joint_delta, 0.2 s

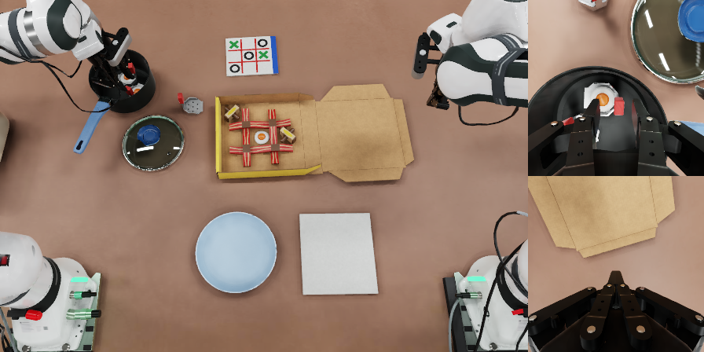R joints 2 -10 19 -147 4 138 -59, 412 -377 176, 2 -1 -100, 97 -24 2, 0. L joints 1 18 -11 -125 -14 139 112, 533 402 97, -8 -21 -97, -94 35 1, 36. Camera -108 16 1032, 36 1 -93, 0 -100 -1

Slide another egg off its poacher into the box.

R500500500500500500500499 L508495494495499501507499
